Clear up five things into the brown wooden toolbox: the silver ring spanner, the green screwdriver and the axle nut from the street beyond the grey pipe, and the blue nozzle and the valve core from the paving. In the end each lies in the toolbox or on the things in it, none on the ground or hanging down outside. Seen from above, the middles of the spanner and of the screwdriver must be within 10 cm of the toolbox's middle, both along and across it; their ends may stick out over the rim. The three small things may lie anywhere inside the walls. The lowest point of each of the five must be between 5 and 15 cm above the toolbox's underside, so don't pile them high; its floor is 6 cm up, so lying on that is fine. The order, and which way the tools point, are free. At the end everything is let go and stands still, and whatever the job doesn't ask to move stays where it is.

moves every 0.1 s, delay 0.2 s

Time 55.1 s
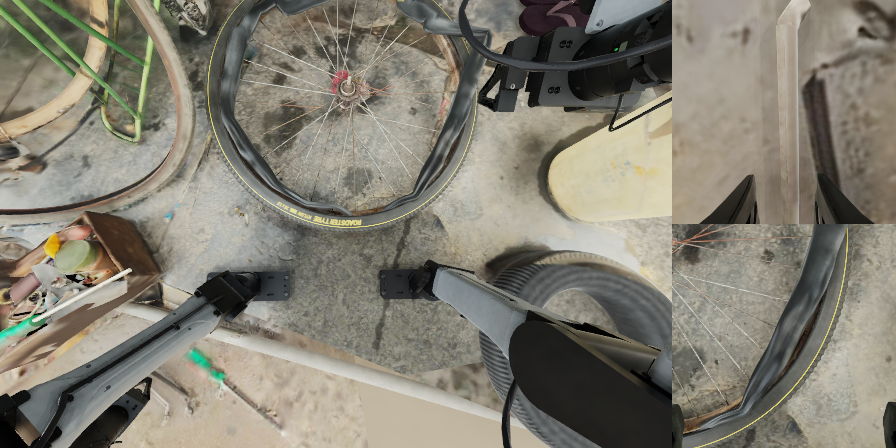C580 R561563308500589545600501500098 L379648176478596516562501578031

L504508504
L505507504
L505507505
L505507505
L505507505
L505507505
L505507505
L505507505501500498470
L505507505501500498470
L505507504500500498487
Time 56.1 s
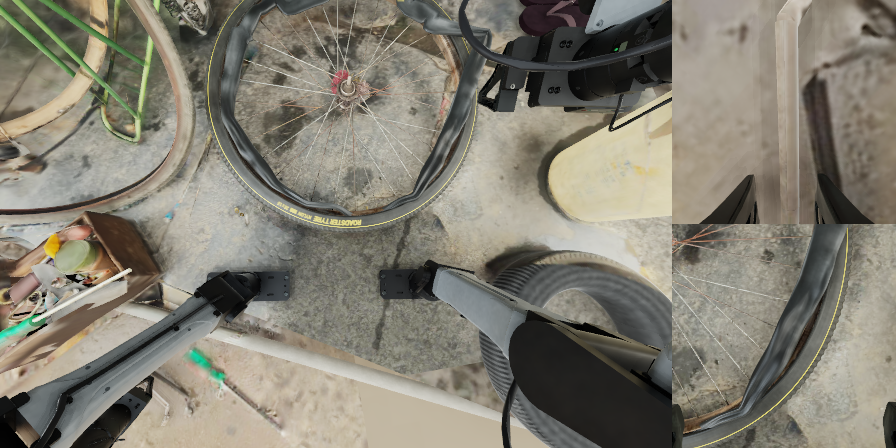C580 R561563308500589545600501500098 L379649176478596517562501578014

L505507503500500498493
L505507504501500498493
L505507504501500498493
L505507504
L505507504
L505507504
L505507504
L505507504
L505507504
L505507504
L505507504
L510499510503500495493
L515491516506500493493
L517469522509500493493
L519448528512501492493
L512420527513501498493
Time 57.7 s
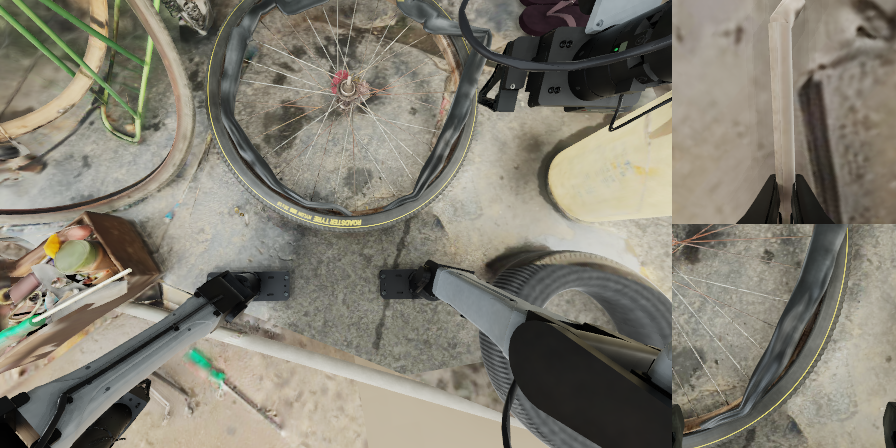C580 R561563308500589545600501500098 L381649178481596520562496578009

L501399522512502505493
L494394524511503509493
L493399529511504510493
L489412539508506509493
L483421546504507508493
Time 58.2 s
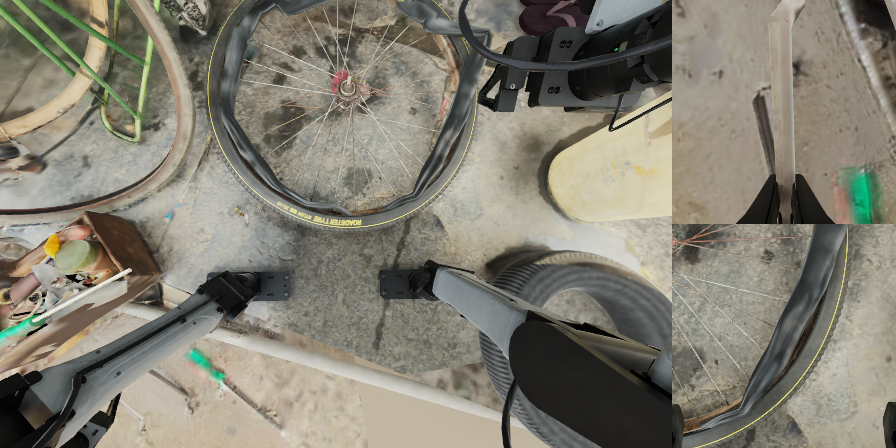C580 R561563308500589545600501500098 L381619183479593531564490576009

L474433556498508506493
L467440562494507504493
L465450567492505501493
L465457566490502499493
L465465565489500498493
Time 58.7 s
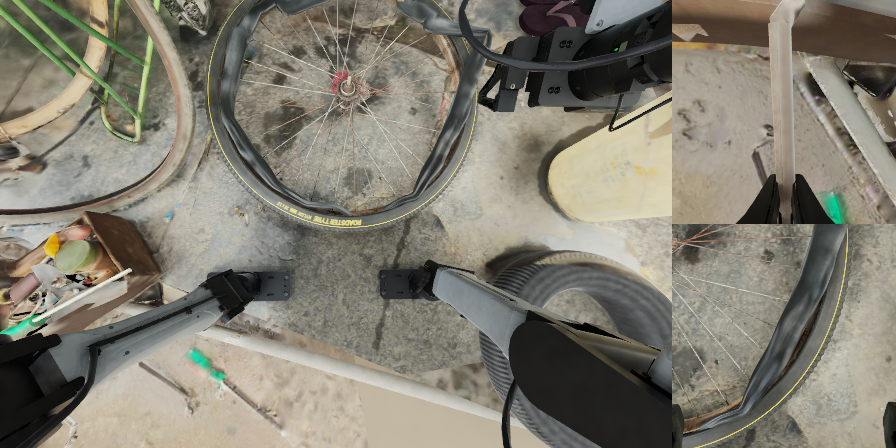C580 R561563308500589545600501500098 L369598204478592532575495566009

L465469564488498499493
L462479559489497501493
L458491555491497502493
L463513540494496502493
L467525528496495504493
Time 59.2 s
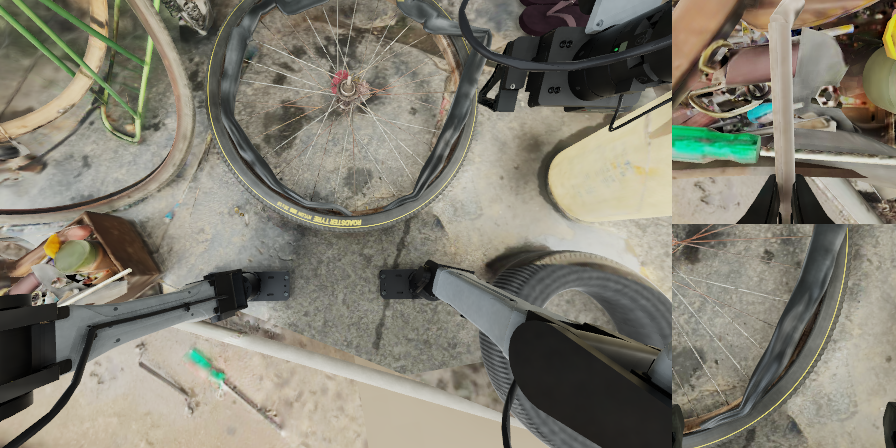C580 R561563308500589545600501500098 L355590233483596524582500558009

L480528513498495505493
L488528504498495504493
L496522500499496503493
L501515499499497502493
L499505499499498503493
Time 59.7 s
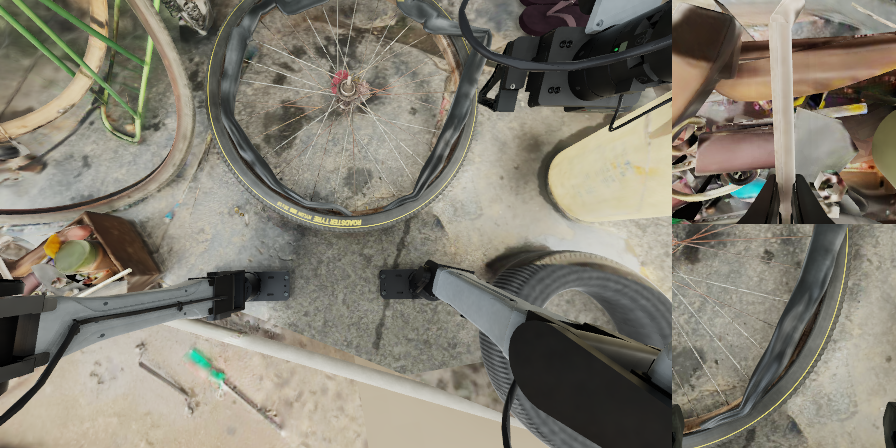C580 R561563308500589545600501500098 L351604241487597522581497559009

L496496500498498504493
L495492500498499505493
L495492499498499505493
L495492499498499505493
L495492499498499505493
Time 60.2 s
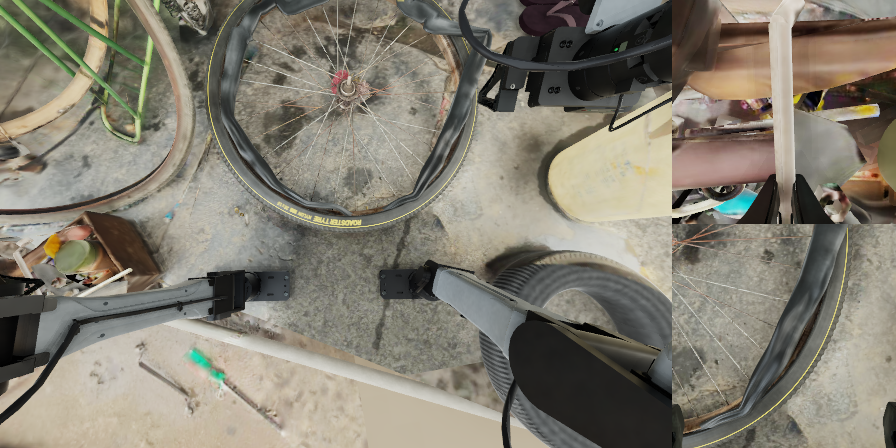C580 R561563308500589545600501500098 L352608241489597522580495560009

L495492499498499505493
L495492499498499505493
L495492500498499505493
L495492499498499505493
L495492499499499504493
L495492499499500504493
L495492499499500504493
L496492499499500504493
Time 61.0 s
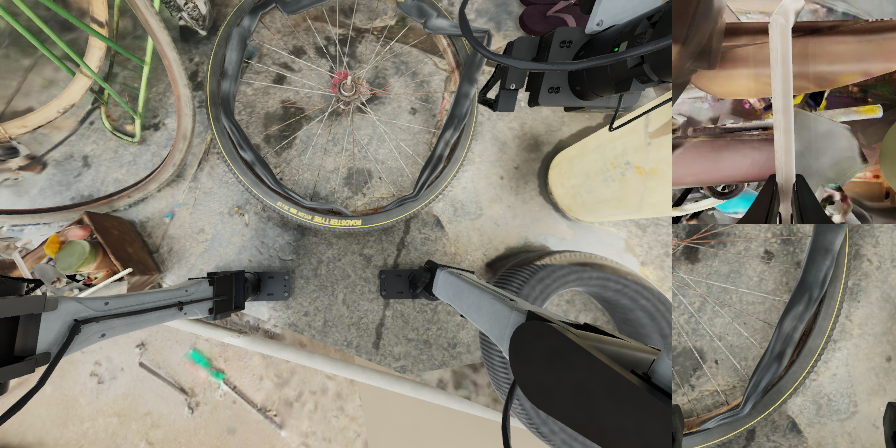C580 R561563308500589545600501500098 L352608241488597522579496561009

L496492499499500504493
L496492499499500504493
L495492500499500504493
L495492500499500504493
L496493500499500503493
L497493499499500503493
L497493499499500503493
L497493500499500503493
L497493500
L498493500
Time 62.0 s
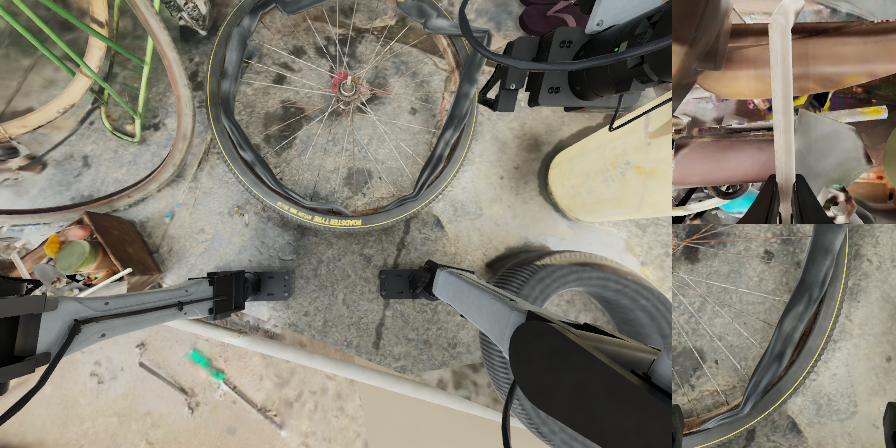C580 R561563308500589545600501500098 L351607240487597521579497561009

L498493500
L498493500
L501493501500500501514
L503493501500500500509
L509486500500500498507
L514479500500500496500
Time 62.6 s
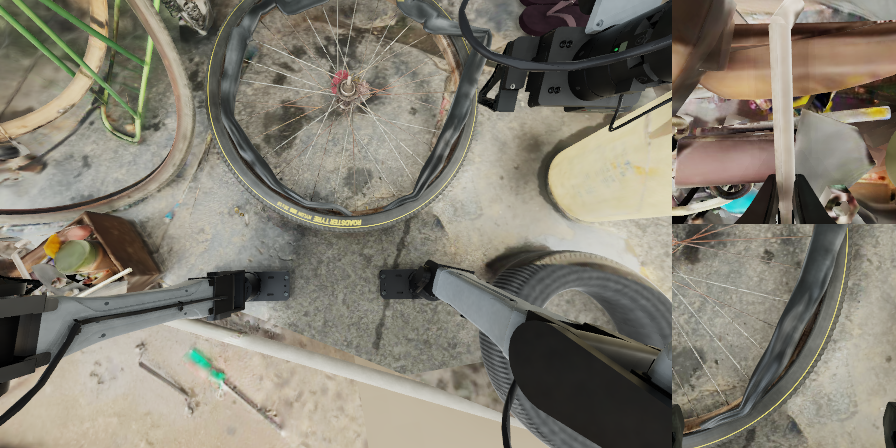C580 R561563308500589545600501500098 L351607240487597521579498561018

L515461498501500497514
L514447496501500499514
L504442492500500504527
L496445489500500509520
L498464492500501506510
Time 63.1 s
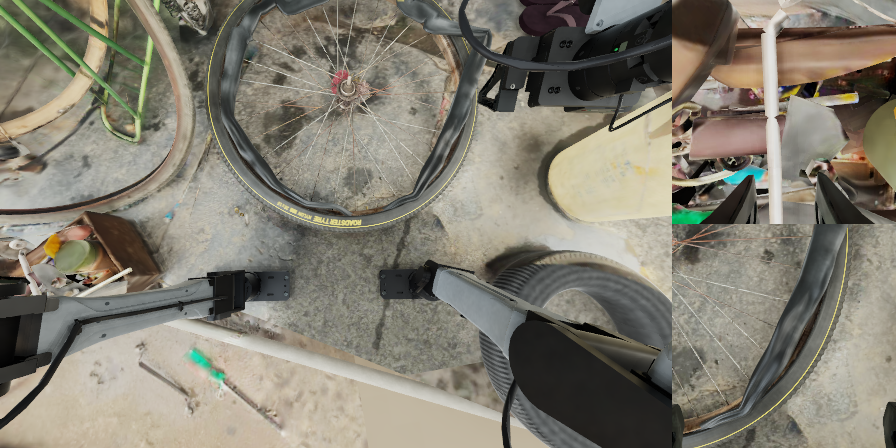C580 R561563308500589545600501500098 L351596239485597521579499561040

L503481497
L507492501
L506494501
L504493501
L504493501
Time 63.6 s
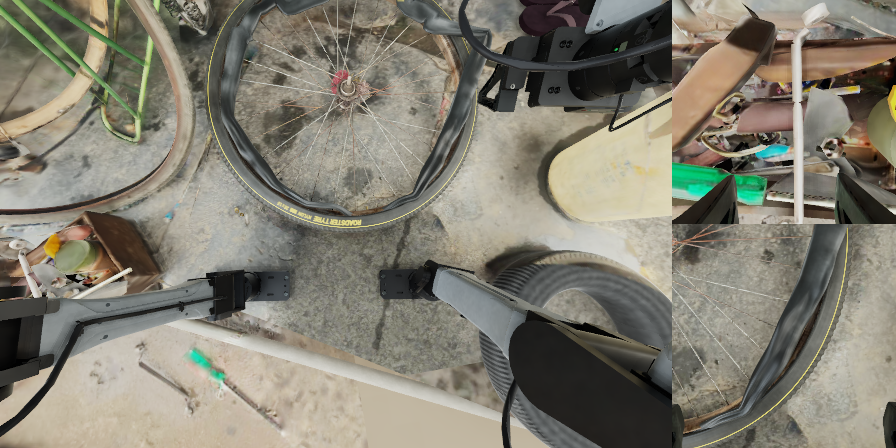C580 R561563308500589545600501500098 L350588237480596520579503562050

L504493501
L503493501
L503493501
L503493501
L503493501
L503493501
L503493501
L502494501
L501495501
L501495501
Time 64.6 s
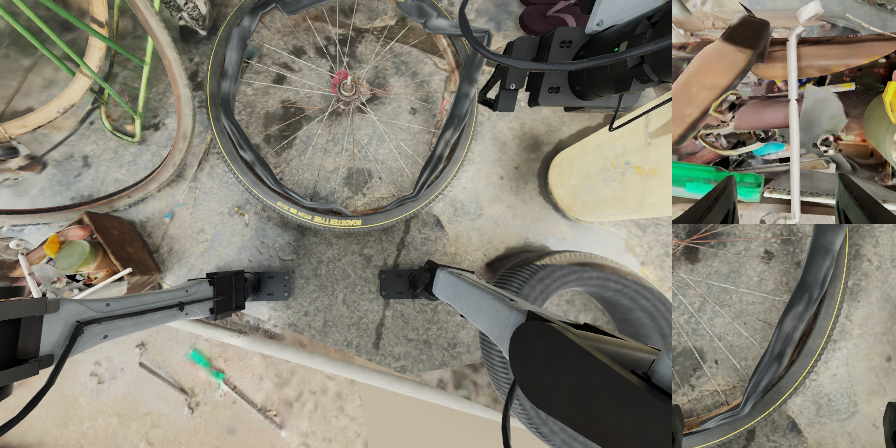C580 R561563308500589545600501500098 L351588237481596520579503561050

L501495501
L501495501
L501495501
L501495501
L500495500
L500496500
L500498500
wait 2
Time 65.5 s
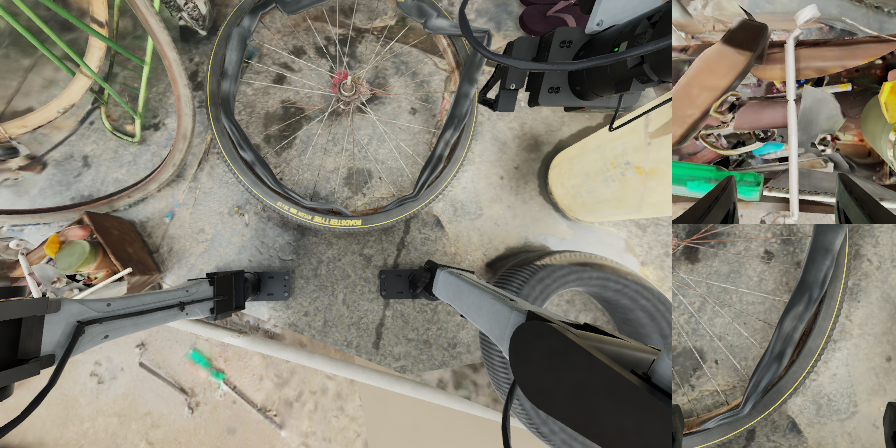C580 R561563308500589545600501500098 L351587237481596521579503561050

hold
hold
hold
hold
hold
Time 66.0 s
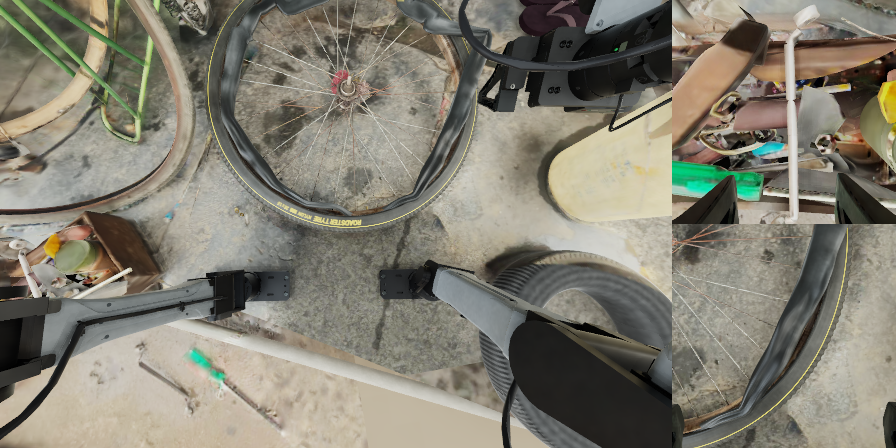C580 R561563308500589545600501500098 L351587237480596521579503561050

hold
hold
hold
hold
hold
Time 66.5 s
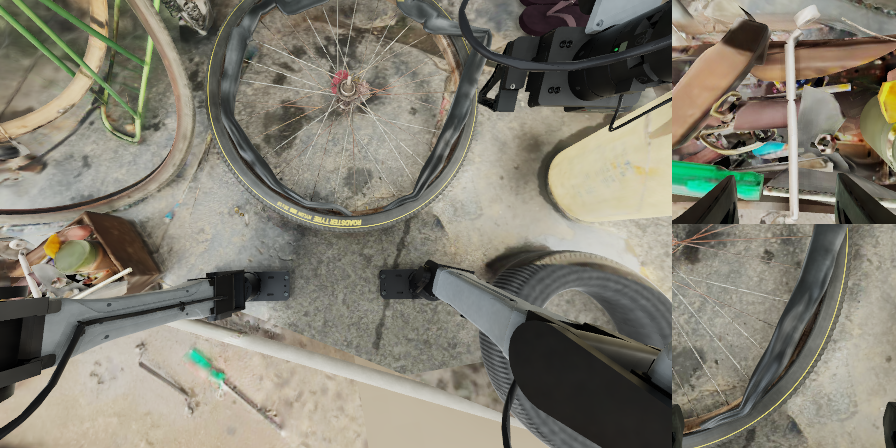C580 R561563308500589545600501500098 L351587237480596521579503561050

done
